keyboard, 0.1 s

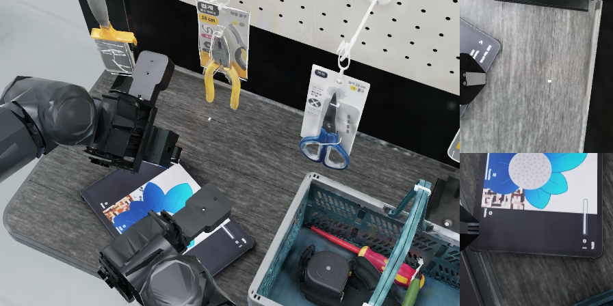R -101 897 344, 1 99 15, 68 11 -72, 0. L -94 897 573, 31 88 36, 90 -15 -40, 0. Camera 943, 0 84 54, 100 0 0

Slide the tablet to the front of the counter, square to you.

R> a3 f1 s2 e1 L> d5 f1 w3 q1
